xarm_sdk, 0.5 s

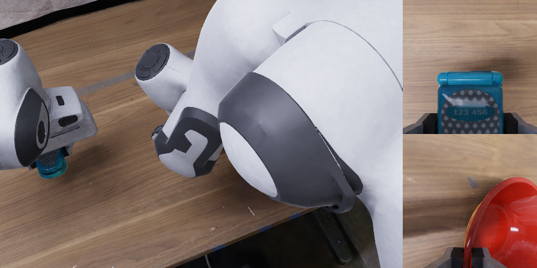R 486 -217 77, -7 -42 -90, -6 -90 43, 7. L 543 112 124, 0 0 -100, 2 -100 0, 52. Camera 22 29 883, 50 -22 -84, -40 -92 0
right.set_servo_cartesian([486.3, -217.2, 76.7, 154.7, 2.0, -4.7])
right.set_gripper_position(77)
left.set_servo_cartesian([542.8, 111.7, 123.7, 179.8, -0.1, 0.9])
left.set_gripper_position(566)

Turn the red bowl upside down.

right.set_servo_cartesian([478.7, -231.1, 128.3, 180.0, 11.2, -4.7])
right.set_gripper_position(0)
left.set_servo_cartesian([542.6, 111.7, 123.5, 179.9, -0.1, 0.9])
left.set_gripper_position(510)
